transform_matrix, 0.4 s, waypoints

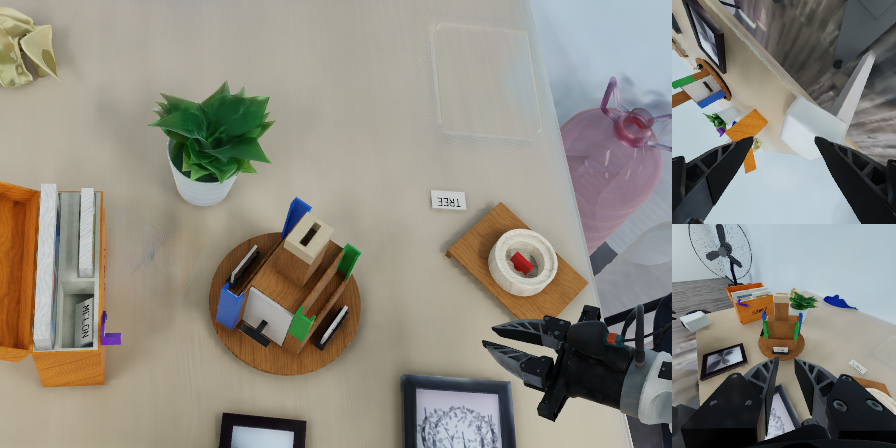R 336 -217 232, 50 70 -51, 82 -57 1, 20. L 108 360 101, 77 -11 -63, -39 70 -60, 78. Camera 11 193 1170, 45 -21 -87, -9 -98 19
right matrix: 0.287 0.819 0.498 0.336 0.417 -0.574 0.705 -0.217 0.863 0.006 -0.506 0.232; gripper: 0.020
left matrix: -0.503 -0.391 0.771 0.108 -0.707 0.699 -0.107 0.360 -0.497 -0.599 -0.628 0.101; gripper: 0.078

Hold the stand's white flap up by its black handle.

right matrix: 0.286 0.818 0.498 0.336 0.418 -0.575 0.704 -0.218 0.862 0.007 -0.506 0.232
left matrix: -0.246 -0.393 0.886 0.100 -0.844 0.536 0.004 0.357 -0.476 -0.747 -0.464 0.091
